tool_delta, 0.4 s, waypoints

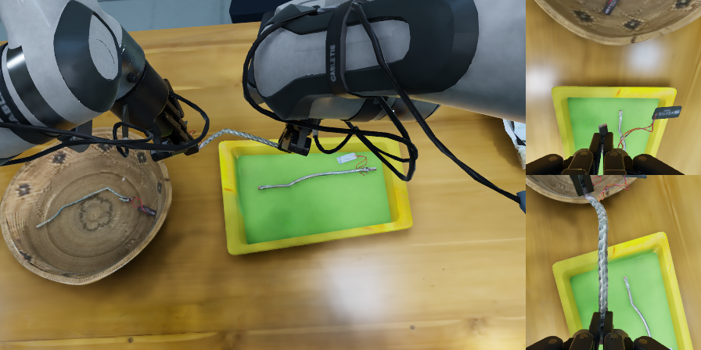R -2 646 447, -32 95 4, 18 2 98, 7. L -145 649 450, 33 94 5, -12 -1 99, 7. Camera 848, -5 85 52, 100 6 0

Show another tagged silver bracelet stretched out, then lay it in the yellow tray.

R385520453507499472493 L404469522503501505493
